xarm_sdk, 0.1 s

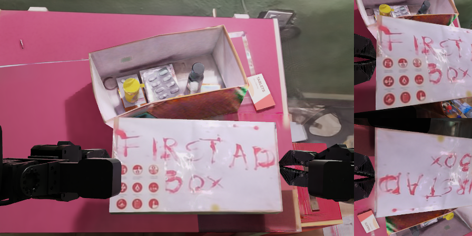R 325 -236 173, 28 42 -86, 95 0 31, 0. L 317 87 171, 29 -41 -87, -95 -2 -31, 0. Camera 150 6 859, 36 -6 -93, 1 -100 7
right.set_servo_cartesian([325.4, -236.3, 172.8, 160.3, -23.5, 98.1])
right.set_gripper_position(0)
left.set_servo_cartesian([316.7, 87.2, 170.8, -160.5, -23.2, -96.7])
left.set_gripper_position(0)

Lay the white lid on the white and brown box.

right.set_servo_cartesian([322.3, -230.0, 173.8, 160.3, -23.9, 99.0])
left.set_servo_cartesian([316.8, 82.7, 173.3, -160.2, -23.8, -97.2])
left.set_gripper_position(3)
